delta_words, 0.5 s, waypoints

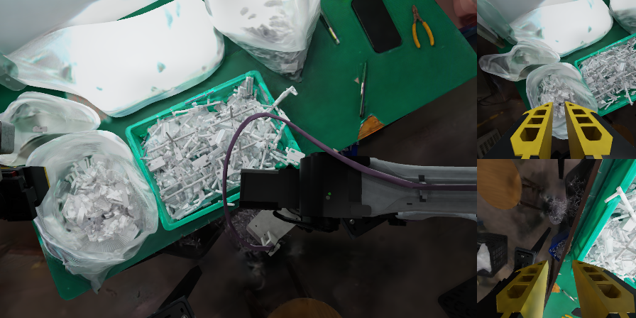R 100 595 15, 0 100 -7, -71 5 70, 34. L -322 470 54, -1 88 48, 100 -1 4, 16. Camera 749, 0 99 17, 100 0 0

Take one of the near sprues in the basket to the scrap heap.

R left 90 up 4 away 116 tipnear 1 ccw 1 open 1 L left 1 tipaway 0 open 1
